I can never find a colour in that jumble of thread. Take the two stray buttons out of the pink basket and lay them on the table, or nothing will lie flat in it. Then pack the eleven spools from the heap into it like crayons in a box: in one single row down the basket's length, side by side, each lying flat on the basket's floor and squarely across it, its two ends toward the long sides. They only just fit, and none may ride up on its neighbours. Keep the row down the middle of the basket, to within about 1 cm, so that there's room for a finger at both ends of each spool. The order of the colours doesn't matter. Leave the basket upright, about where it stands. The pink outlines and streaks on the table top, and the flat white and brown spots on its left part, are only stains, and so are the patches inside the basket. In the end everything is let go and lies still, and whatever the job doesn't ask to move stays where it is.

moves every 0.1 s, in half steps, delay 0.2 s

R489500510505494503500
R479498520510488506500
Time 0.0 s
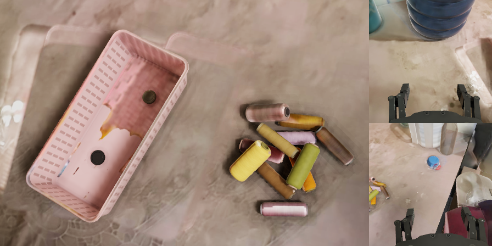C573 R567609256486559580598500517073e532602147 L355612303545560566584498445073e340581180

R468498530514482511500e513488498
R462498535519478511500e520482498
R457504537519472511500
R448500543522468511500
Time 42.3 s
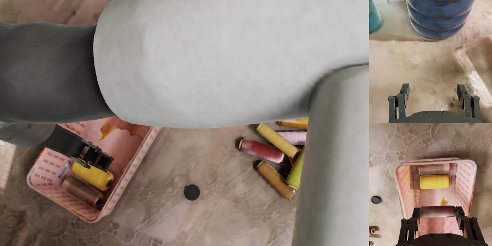C573 R440655280499600501414499552055e514559274 L355612303545560566584498445072e340581180

R502542497
R499534497
R497520493
R495510490
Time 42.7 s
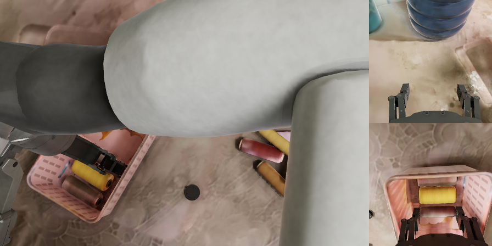C573 R440665280499600500414499552055e512564274 L355612303545560566584498445072e340581180

R495504492501498498514e498516499
R499502495501498498505e501516498
R496500495
hold
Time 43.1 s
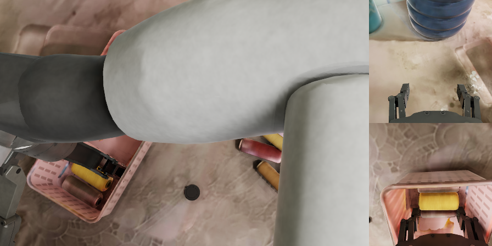C573 R440667279501600501414500551060e511567274 L355612303545560566584498445072e340581180

hold
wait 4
R500488500
R501476498
R500446500
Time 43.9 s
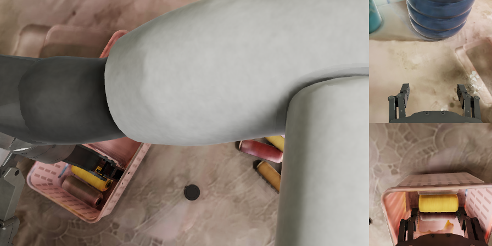C573 R440667279500600500414500551060e511567274 L355612303545560566584498445072e340581180

R499422502
R508416502
R520424503
R538454500501474498500
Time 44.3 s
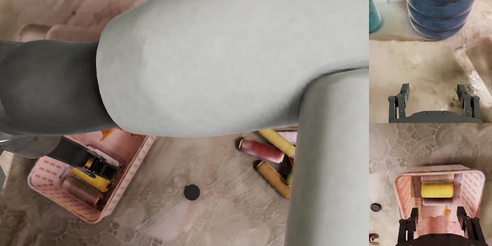C573 R440656278500600500414500551060e514561274 L355612303545560566584498445072e340581180

R549478497501450498500e534446486
R586500494502434497505e557444476
R618510495503424495505
R633514490500420493500
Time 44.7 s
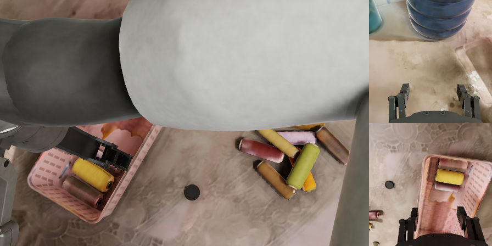C573 R448647278500600501404500527061e522552271 L355612303545560566584498445072e340581180

R628514486500418493500
R627514488501420494500
R629514485499420495500
R624514484499422495500
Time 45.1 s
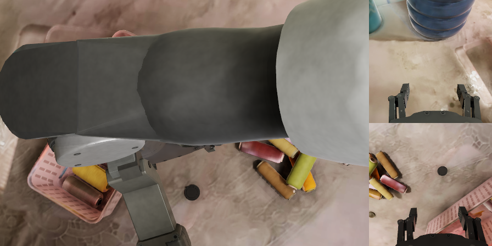C573 R474650277503600504406504466064e540546261 L355612303545560566584498445072e340581180

R618512483499426495500e609556402
R584512481497444498500e583560417
R556512485497458501500e553540436
R531518488497480501500
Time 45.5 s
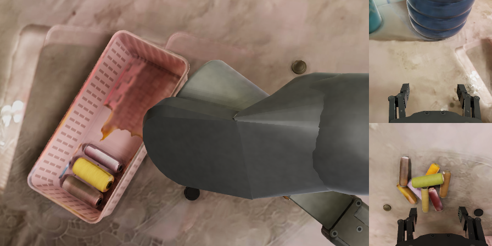C573 R498652276504600506440508421064e559551246 L355612303545560566584498445072e340581180

R515524490
R507516493
R503506495e494486506
Re493484507
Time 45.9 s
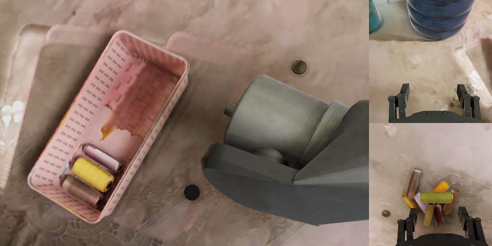C573 R504656274503600506451507413064e565556239 L355612303545560566584498445072e340581180

hold
hold
hold
hold
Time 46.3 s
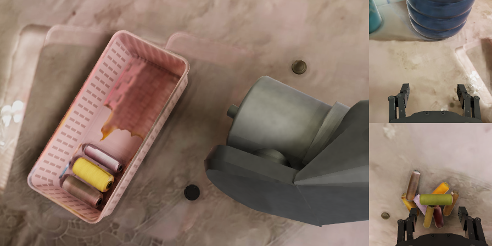C573 R504656274503600506451507413064e565554240 L355612303545560566584498445072e340581180

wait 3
R502506501
R501512503497500501500
R502518501e486480515
R503520499497500501500e482474517
R507518500
R505518503
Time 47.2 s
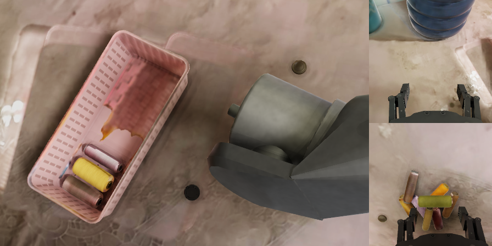C573 R504659274502600504451504413064e563553241 L355612303545560566584498445072e340581180

R502518501
R501518498e490494513
R501512498500500500485e489490510
R504504500500500500485
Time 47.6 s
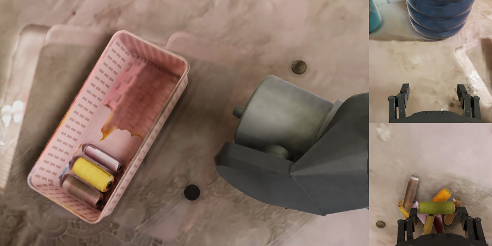C573 R504662274502600504451504413064e562552243 L355612303545560566584498445072e340581180

R502500501500500500490
R502500501500500500495
R502500501500500500495
R501500503500500500495
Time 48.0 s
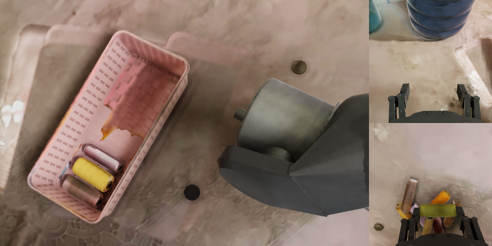C573 R504663274502600503451504413055e561551244 L355612303545560566584498445072e340581180

R500488500500500500505
R500476500
R488470500
R479470504
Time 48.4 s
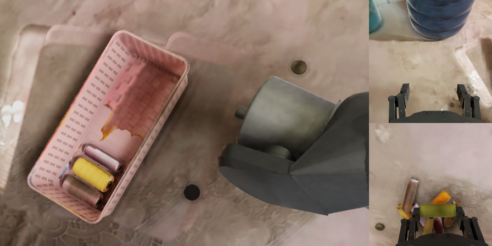C573 R505662274502600503451504413055e561550244 L355612303545560566584498445072e340581180

R463476508500518500500
R450482509502536501500e464484539
R418482516501558503500e434470563
R401476520500578500500
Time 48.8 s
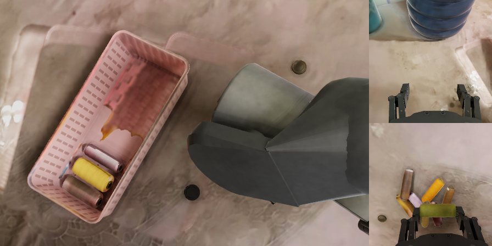C573 R499657274502600502442503419055e558547247 L355612303545560566584498445072e340581180

R379472525500590500500e403482574
R368468528500596500500e401500571
R362468523500594500500e401512562
R366470519501584503500
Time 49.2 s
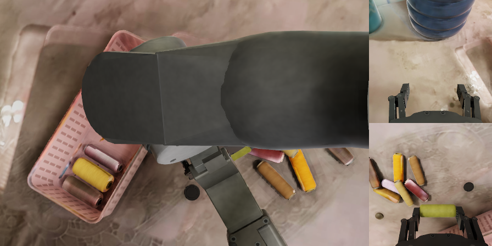C573 R480652278502600501407502462055e543543259 L355612303545560566584498445072e340581180

R375474517501580505500
R379474518501578503500
R407482514501558503500
R435490510500542504500
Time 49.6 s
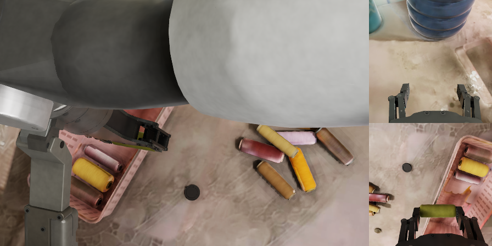C573 R454647282502600500404502528055e525546269 L355612303545560566584498445072e340581180

R466506505499522502500
R478518501
R489514498
R496506500
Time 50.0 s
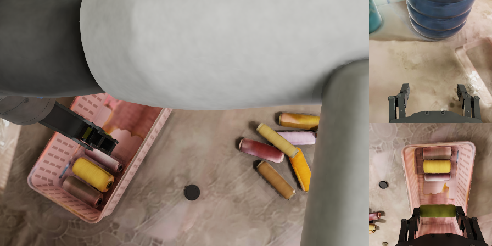C573 R443646283501600500414501551055e515549272 L355612303545560566584498445072e340581180

hold
hold
hold
hold
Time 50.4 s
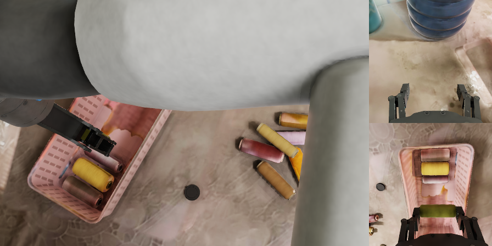C573 R442647283501600500414501551055e514551272 L355612303545560566584498445072e340581180

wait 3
R502512501
R503526502500498500500
R507554504500494500500
R507574504
R507568500
R504554498
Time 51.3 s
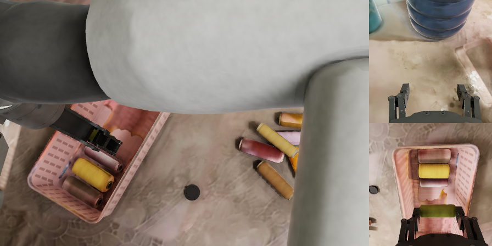C573 R442655285500600501413499549055e513554273 L355612303545560566584498445072e340581180

R500538496e501542503
R500530493e504540500
R492516486
R491506488
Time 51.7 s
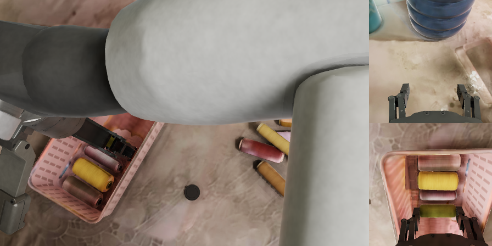C573 R443665284501600501412500548055e512561274 L355612303545560566584498445072e340581180

R492502490499498502514
R495502492499498502505
R500500496
Re504510500
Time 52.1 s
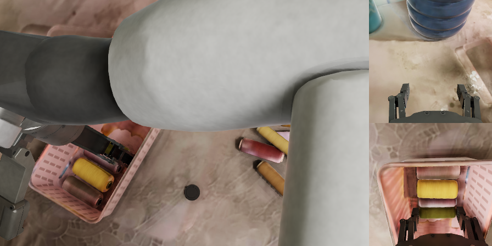C573 R442666283500600500413500549061e512564274 L355612303545560566584498445072e340581180

Re504510500
hold
hold
hold
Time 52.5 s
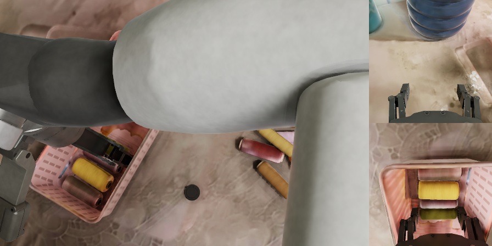C573 R442667283500600500412500548060e513565274 L355612303545560566584498445072e340581180

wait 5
R498488499
R498474499
R499438502
R501412503
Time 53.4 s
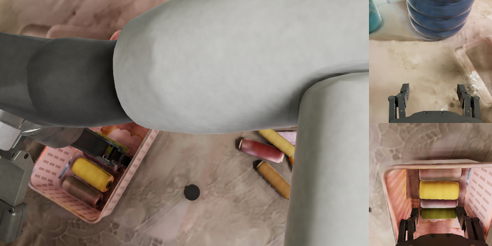C573 R442665282500600500412500548060e513564274 L355612303545560566584498445072e340581180

R517418506
R537436504500502500500
R578472503499510497505
R603500504499512497505
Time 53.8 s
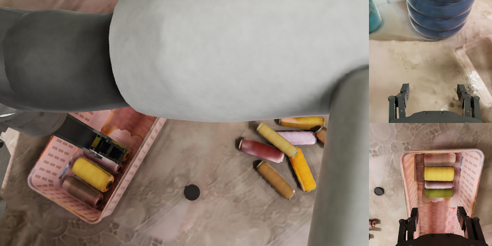C573 R445650282500600500413500549060e519557272 L355612303545560566584498445072e340581180

R627518503498514496500
R633520501498516496500e593474451
R637520499498516496500e588474444
R638520500499514495500
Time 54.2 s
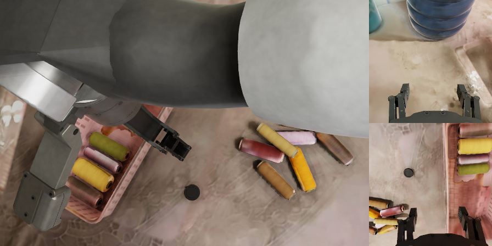C573 R466650283501600498418502557064e536553266 L355612303545560566584498445072e340581180

R619520500498514496500
R597518498498512496500
R558520500499508497500
R528526501
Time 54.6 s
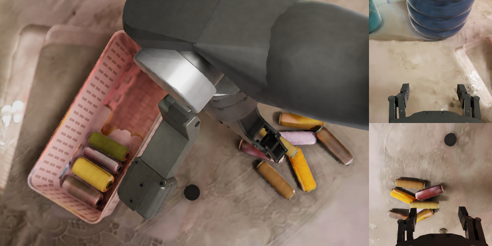C573 R492654283503600497424505564064e551550255 L355612303545560566584498445072e340581180

R509518501
R504508498
hold
hold
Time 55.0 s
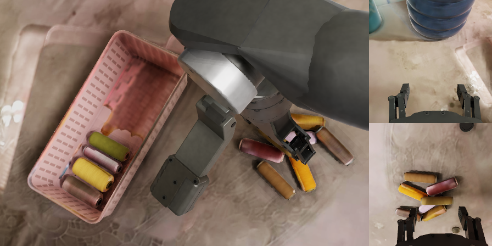C573 R497657283504600497425505566064e554551252 L355612303545560566584498445072e340581180

R500508500502500501500
R500514500
R502518497
R504520498499500502500
R503520499
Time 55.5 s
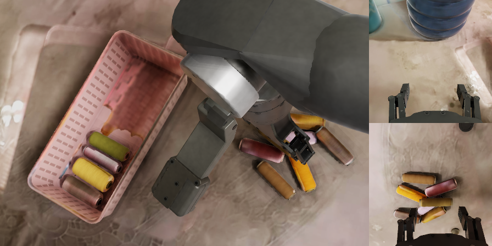C573 R497659283504600498425504566064e554552252 L355612303545560566584498445072e340581180

R503520499
R501520498
R501518498
R503512499500500500484
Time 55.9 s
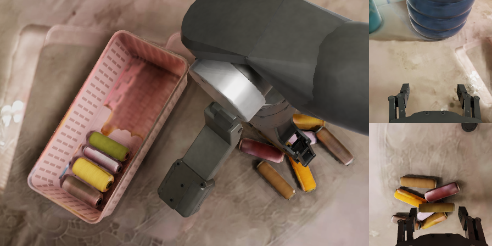C573 R497663283503600497425504566064e554554253 L355612303545560566584498445072e340581180

R503506499500500500484
R501502498500500500490
R501502498500500500495
R503502499500500500495
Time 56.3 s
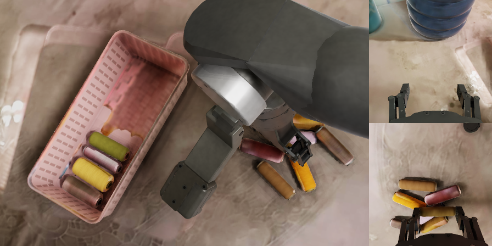C573 R497665283502600497425504566055e554555253 L355612303545560566584498445072e340581180

R503502499500500500495
R501502498500500500505
hold
R500490500
R500478500
R492468502
R482466506
R455470508502494501500
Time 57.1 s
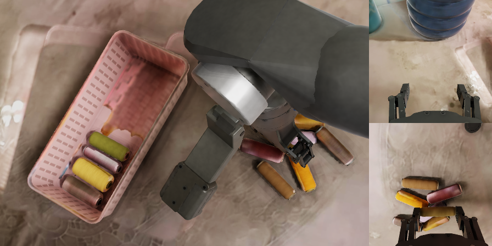C573 R497662283503600497425504566055e554554253 L355612303545560566584498445072e340581180

R431472509502490501500
R402470511503488502500
R388468511503488502500
R377466509502486504500
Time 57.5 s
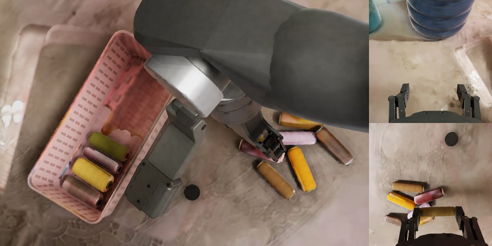C573 R487657284503600498423503563055e548552257 L355612303545560566584498445072e340581180

R376466511502488504500
R382466510501488503500
R384468509501488503500
R406476508502490504500
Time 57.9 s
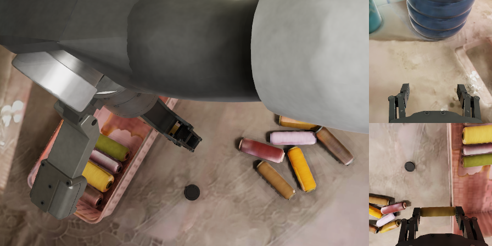C573 R463651285501600499417502556055e532552267 L355612303545560566584498445072e340581180

R426482506501492503500e437488515
R458500503e455490508
R480512506
R496512502
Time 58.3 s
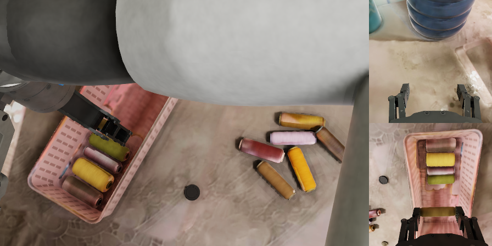C573 R446647286500600499414500551055e519551272 L355612303545560566584498445072e340581180

R498504499
hold
hold
R499512502
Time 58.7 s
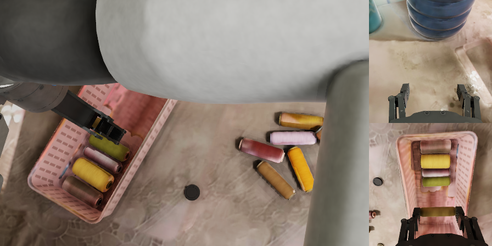C573 R445648287500600499414500551055e516551272 L355612303545560566584498445072e340581180

R501526503
R503550502
R502568504
R503564499
R501552498
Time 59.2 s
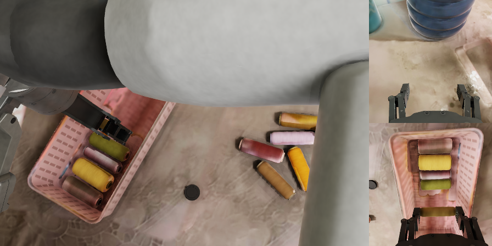C573 R445656288500600500414500551055e515555273 L355612303545560566584498445072e340581180

R499540497e499540502
R499532495e502540501
R493516489
R490506489
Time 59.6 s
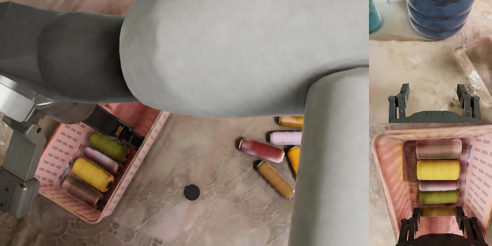C573 R446666288500600500414500550055e514562274 L355612303545560566584498445072e340581180

R491500492502498501514
R493500493502498501505
R495500497
Re503510499
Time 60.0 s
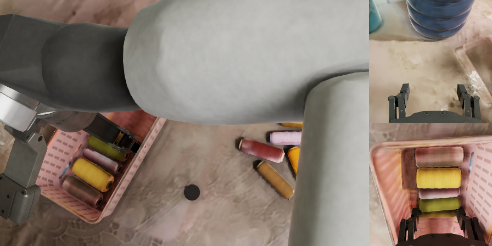C573 R445668287500600500414500551060e514565274 L355612303545560566584498445072e340581180

Re503510499
hold
hold
hold
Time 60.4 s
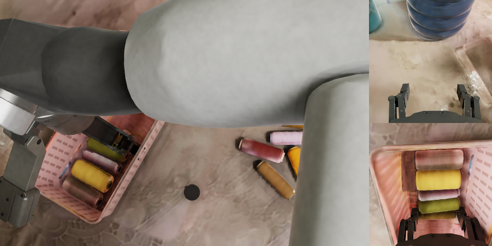C573 R444668286500600500413500550060e514566274 L355612303545560566584498445072e340581180

hold
hold
hold
hold
R501488498
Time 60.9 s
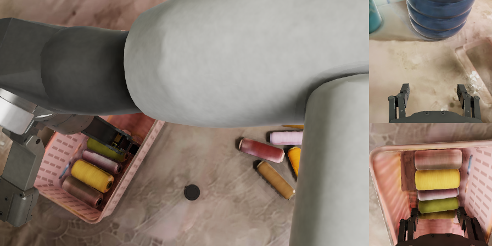C573 R444668286500600500414500550060e514566274 L355612303545560566584498445072e340581180

R501478498
R500446500
R500420500
R506414501
